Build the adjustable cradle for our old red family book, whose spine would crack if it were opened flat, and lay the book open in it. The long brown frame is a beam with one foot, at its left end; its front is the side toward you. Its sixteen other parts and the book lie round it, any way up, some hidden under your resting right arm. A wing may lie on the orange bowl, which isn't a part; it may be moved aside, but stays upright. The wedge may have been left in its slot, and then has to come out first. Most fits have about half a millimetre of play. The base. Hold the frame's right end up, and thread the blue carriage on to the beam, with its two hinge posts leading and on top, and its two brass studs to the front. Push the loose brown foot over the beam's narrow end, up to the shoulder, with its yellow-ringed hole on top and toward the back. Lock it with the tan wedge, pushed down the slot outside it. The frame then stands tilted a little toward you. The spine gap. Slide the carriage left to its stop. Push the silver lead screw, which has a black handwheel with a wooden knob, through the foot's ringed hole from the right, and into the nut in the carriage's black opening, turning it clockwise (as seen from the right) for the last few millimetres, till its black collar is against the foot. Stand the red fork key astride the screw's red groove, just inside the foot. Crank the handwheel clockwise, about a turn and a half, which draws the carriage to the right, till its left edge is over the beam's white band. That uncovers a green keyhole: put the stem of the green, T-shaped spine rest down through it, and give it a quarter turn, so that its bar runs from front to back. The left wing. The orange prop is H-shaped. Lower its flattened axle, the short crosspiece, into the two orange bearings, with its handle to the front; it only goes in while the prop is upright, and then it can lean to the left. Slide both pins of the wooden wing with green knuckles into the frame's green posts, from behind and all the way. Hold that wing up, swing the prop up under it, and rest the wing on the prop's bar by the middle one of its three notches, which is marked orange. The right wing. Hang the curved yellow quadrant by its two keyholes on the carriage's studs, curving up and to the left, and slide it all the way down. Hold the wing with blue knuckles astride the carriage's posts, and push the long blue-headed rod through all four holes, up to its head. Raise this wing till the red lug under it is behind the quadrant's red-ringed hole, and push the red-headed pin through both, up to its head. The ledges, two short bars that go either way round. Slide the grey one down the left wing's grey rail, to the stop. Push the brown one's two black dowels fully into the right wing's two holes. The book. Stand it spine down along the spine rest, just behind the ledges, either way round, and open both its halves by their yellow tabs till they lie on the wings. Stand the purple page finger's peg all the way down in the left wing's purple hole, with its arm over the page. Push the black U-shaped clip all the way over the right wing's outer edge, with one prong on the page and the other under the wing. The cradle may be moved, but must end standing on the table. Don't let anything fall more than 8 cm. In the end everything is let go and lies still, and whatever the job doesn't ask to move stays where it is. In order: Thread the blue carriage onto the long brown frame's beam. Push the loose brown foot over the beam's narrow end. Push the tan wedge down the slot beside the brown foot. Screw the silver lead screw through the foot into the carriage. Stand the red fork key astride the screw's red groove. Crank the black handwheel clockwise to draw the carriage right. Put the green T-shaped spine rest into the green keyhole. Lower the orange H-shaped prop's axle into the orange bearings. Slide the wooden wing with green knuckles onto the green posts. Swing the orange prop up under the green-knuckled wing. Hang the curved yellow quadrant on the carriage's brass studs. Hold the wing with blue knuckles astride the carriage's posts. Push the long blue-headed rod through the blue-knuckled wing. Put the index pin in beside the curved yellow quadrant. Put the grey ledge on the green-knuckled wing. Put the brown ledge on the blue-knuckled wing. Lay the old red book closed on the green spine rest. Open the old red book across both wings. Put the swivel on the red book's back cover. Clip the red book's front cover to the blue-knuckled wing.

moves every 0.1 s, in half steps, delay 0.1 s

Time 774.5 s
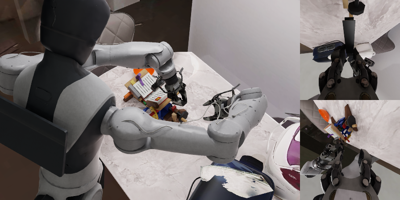C546 R558798522442568545514562423051e555731430 L537802534543587475570486570018e431743548

L493510512
L493508510
L492508506
L492510506
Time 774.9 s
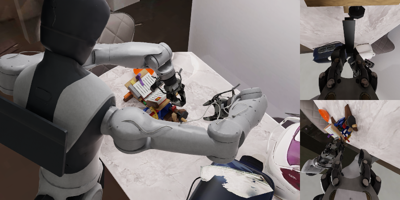C546 R558798522442568545514562423051e555731430 L536804536543587476569486571018e430743549

L492510506
L494506502
L498504498e500490504
L500504498e500490502
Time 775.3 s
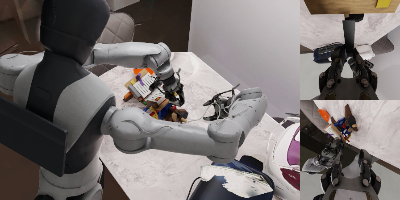C546 R558798522442568545514562423051e555731430 L535805537543587475569486571018e429743550

L498500502
hold
hold
hold
